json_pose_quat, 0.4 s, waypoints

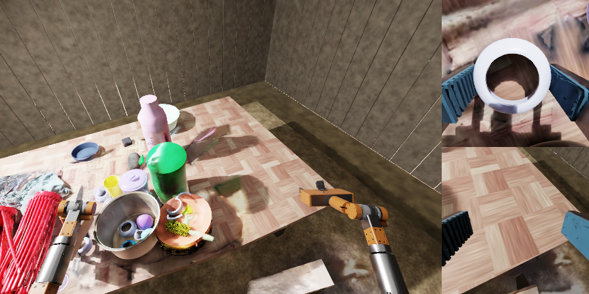R 599 -392 130, 74 0 -68, 2 -100 3, 88. L 402 555 33, 1 25 -97, 100 -4 0, 67. Base. Camera 58 2 885, 73 0 -68, 1 -100 0
{"right": {"position": [0.599, -0.392, 0.130], "rotation": [0.009, 0.915, 0.015, 0.403], "gripper": 0.088}, "left": {"position": [0.402, 0.555, 0.033], "rotation": [0.089, -0.715, -0.688, -0.092], "gripper": 0.067}, "base": [0.000, 0.000, 0.000]}

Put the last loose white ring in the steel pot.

{"left": {"position": [0.403, 0.551, 0.154], "rotation": [0.099, -0.713, -0.688, -0.096], "gripper": 0.054}}
